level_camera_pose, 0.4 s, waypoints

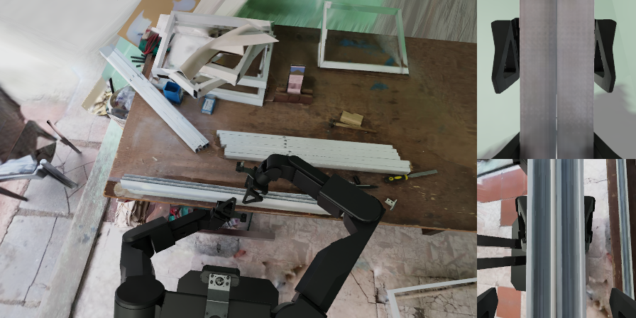R 46 1017 361, -55 78 -30, 11 43 90, 81. L 1 1039 358, 46 -82 34, 10 43 90, 38. Camera 1297, 2 90 44, 100 -2 0
R512754340445578470511543590081 L500760339546418534510543590038

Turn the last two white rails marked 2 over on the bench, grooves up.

R511755340445578470511543590079 L500760339546418534510543590000
